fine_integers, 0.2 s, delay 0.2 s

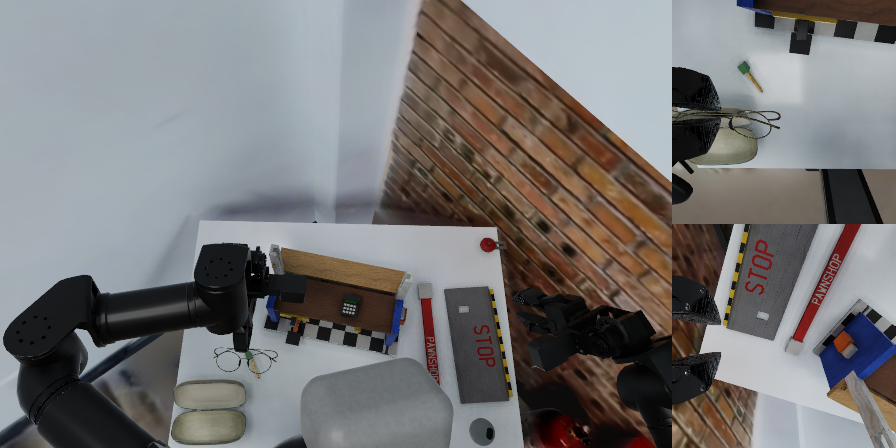R 352 -353 229, 41 30 -86, 80 35 49, 27. L 266 220 187, -44 1 -90, -90 4 44, 6. Camera 75 47 1248, 41 -1 -91, 1 -100 2
35194,-35285,22868,15320,24187,7228,2735,26601,21986,18722,19215,-20111,-4596,560

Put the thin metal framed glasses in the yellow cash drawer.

35189,-35282,22860,15326,24183,7232,2714,31386,17392,20531,18967,-20818,-4277,122
